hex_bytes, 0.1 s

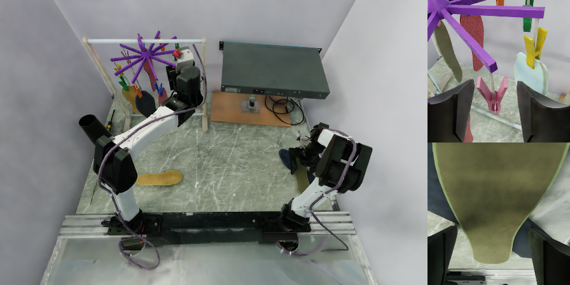R 435 840 359, 0 100 -1, 100 0 0, 82. L -130 503 616, -41 1 91, 91 1 41, 49. Camera 856, 2 85 52, 100 -2 0

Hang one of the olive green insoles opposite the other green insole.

8008008008008008000968008008008008008006BE
